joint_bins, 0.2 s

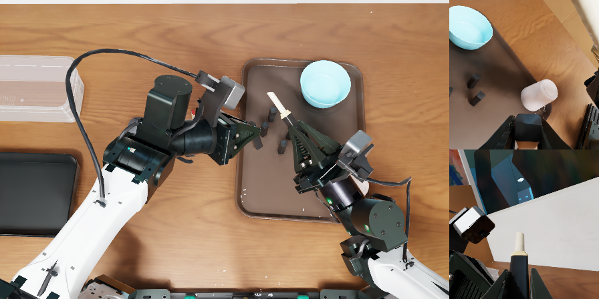R joints 27 65 10 73 -10 22, 281 -79 287, 76 57 29, 64 -70 -30, 14. L joints -26 78 55 -14 43 -14, 297 -6 245, 27 -85 -45, -66 -51 56, 14. Camera 26 42 908, 34 0 -94, 0 -100 0

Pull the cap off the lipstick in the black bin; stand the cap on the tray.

128 128 128 128 128 128 0 116 127 104 157 114 146 0
